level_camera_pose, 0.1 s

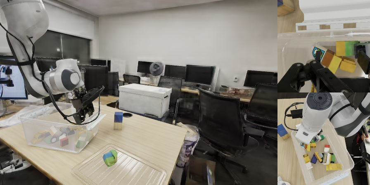R -243 352 658, 25 96 14, -19 19 -96, 66. Camera 433, 2 24 97, 100 -7 0
R439588414525596514481519404066

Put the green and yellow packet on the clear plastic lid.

R442592416526596513480519404066
